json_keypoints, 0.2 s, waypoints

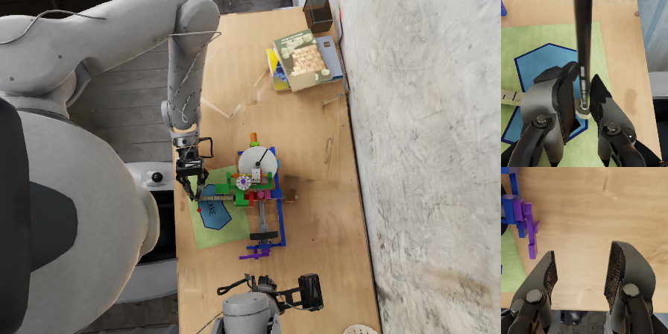R 344 -193 175, 23 0 -97, 5 -100 1, 42. L 157 72 58, 4 -96 -28, -100 -4 1, 7. Camera 310 -26 949, 2 19 -98, 99 -10 0
{"right": {"points": [316.4, -192.6, 292.2, 342.8, -161.9, 175.1, 345.8, -223.4, 175.8]}, "left": {"points": [152.0, 186.7, 92.4, 143.3, 71.1, 58.6, 170.1, 72.3, 58.3]}}

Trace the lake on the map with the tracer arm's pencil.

{"right": {"points": [316.2, -192.6, 292.2, 342.6, -161.5, 175.1, 345.6, -223.7, 175.8]}, "left": {"points": [151.5, 203.2, 92.6, 146.2, 87.8, 58.6, 166.2, 88.7, 58.4]}}
